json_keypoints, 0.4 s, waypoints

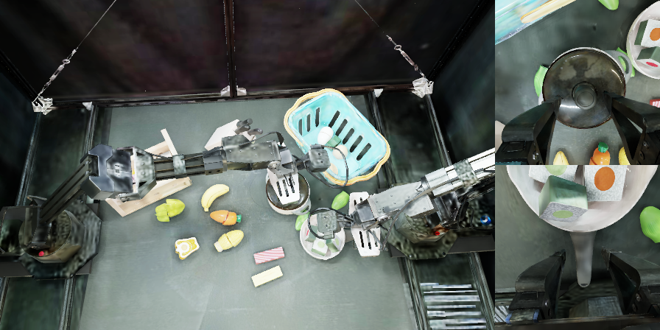R -32 -301 35, 0 -4 -100, 100 -1 0, 44. L 91 -126 79, 5 -26 -96, -99 -16 -1, 49. Camera -252 -10 973, 42 -2 -91, -5 -100 0
{"right": {"points": [-31.7, -297.1, 155.0, -63.6, -301.0, 35.0, 0.5, -301.8, 35.1]}, "left": {"points": [84.8, -94.5, 194.6, 57.0, -131.3, 78.5, 125.4, -120.2, 79.3]}}

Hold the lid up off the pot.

{"right": {"points": [-32.1, -294.4, 148.3, -63.9, -297.1, 28.2, 0.3, -298.4, 28.4]}, "left": {"points": [80.6, -97.6, 211.2, 51.4, -136.4, 96.1, 120.6, -125.8, 96.2]}}
